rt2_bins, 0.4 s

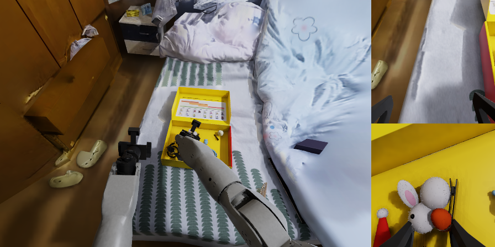R 702 29 22, 56 -16 -82, -46 -88 -14, 38. L 596 277 156, 79 6 -61, -2 -99 -11, 89. Base. Camera 161 61 876, 60 -1 -80, -2 -100 -1

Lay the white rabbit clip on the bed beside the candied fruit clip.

0 129 128 135 127 129 127 255 128 128 128 128 128 128 3 128 128 128
